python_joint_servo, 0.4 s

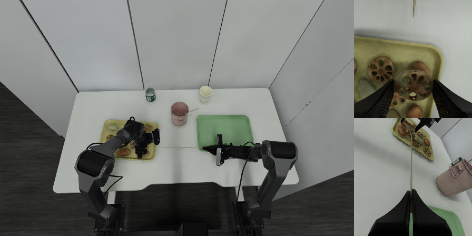R joints -5 115 -32 -81 -64 -27, 294 -135 67, 31 87 -39, 80 -2 59, 1. L joints -22 105 -63 -1 50 69, 305 174 55, 1 -4 -100, -100 0 -1, 56. Camera -96 30 1034, 50 -2 -86, -2 -100 2
right.servo_j([-0.094, 1.999, -0.562, -1.414, -1.118, -0.470])
right.gripper.move(0.001)
left.servo_j([-0.392, 1.837, -1.098, -0.023, 0.875, 1.203])
left.gripper.move(0.056)

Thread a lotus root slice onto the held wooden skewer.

right.gripper.move(0.000)
left.servo_j([-0.440, 1.872, -1.161, -0.033, 0.903, 1.203])
left.gripper.move(0.054)
